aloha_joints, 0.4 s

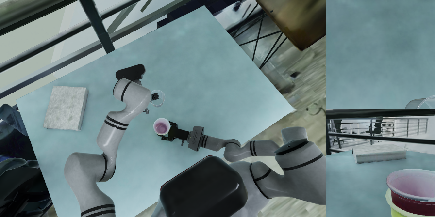R joints -7 98 -157 -85 -124 26 145, 281 -55 29, 72 60 -34, 64 -77 1, 56. L joints -86 -113 102 55 130 88 -220, 410 -64 146, 20 -21 -96, -31 -94 14, 4. Camera 167 14 855, 24 -14 -96, -52 -86 0
[-1.494, -1.964, 1.789, 0.953, 2.270, 1.544, -3.847, 0.06, -0.121, 1.707, -2.746, -1.487, -2.170, 0.456, 2.525, 0.88]

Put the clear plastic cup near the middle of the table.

[-1.506, -2.081, 1.823, 0.729, 2.356, 1.351, -3.912, 0.03, -0.121, 1.707, -2.746, -1.487, -2.170, 0.456, 2.525, 0.82]
